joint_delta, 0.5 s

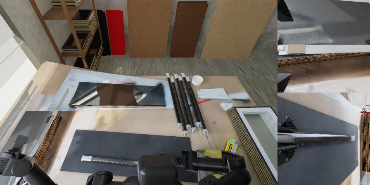R joints -65 -61 115 -123 -38 -1 7, 228 16 28, 4 86 -52, 100 -4 0, 32. L joints 5 46 68 -91 -58 32 -99, 190 816 217, 33 34 -88, -5 -93 -37, 103. Camera -45 55 1185, 65 3 -76, 5 -100 0

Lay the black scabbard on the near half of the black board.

R506505502509503494498468
